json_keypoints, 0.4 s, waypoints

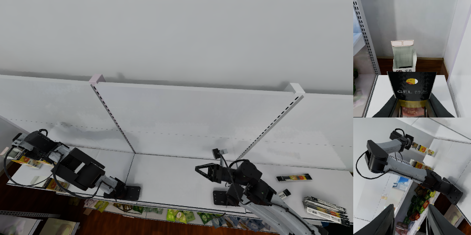R 66 -94 297, 16 99 -4, 41 -10 -91, 32. L 136 760 257, 6 97 -25, 100 -6 1, 24. Camera -121 -12 882, 62 3 -78, 5 -100 0
{"right": {"points": [46.1, -212.8, 300.8, 54.9, -91.8, 320.3, 76.2, -97.0, 272.8]}, "left": {"points": [128.9, 643.8, 286.4, 157.4, 758.6, 257.0, 113.8, 761.1, 256.7]}}

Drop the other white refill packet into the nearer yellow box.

{"right": {"points": [46.1, -212.7, 300.8, 55.1, -91.8, 319.6, 76.0, -97.0, 273.0]}, "left": {"points": [128.3, 640.6, 269.9, 155.3, 754.3, 236.8, 118.2, 757.0, 236.9]}}
